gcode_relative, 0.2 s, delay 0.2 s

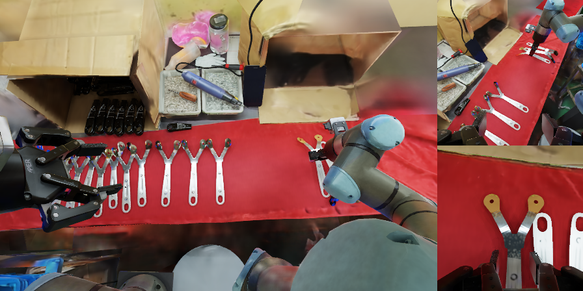R 438 -328 40, 16 1 -99, 17 -99 1, 41. L 274 179 436, 33 -52 -78, -84 -54 1, 71. Camera 177 -1 788, 37 2 -93, 2 -100 -1

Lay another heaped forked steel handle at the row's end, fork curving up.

T1 G91 G1 X-0.1 Y0.3 Z0.3 A0.0 B0.0 C0.0 S36.9
T2 G91 G1 X0.0 Y0.0 Z0.0 A0.0 B0.0 C0.0 S70.2
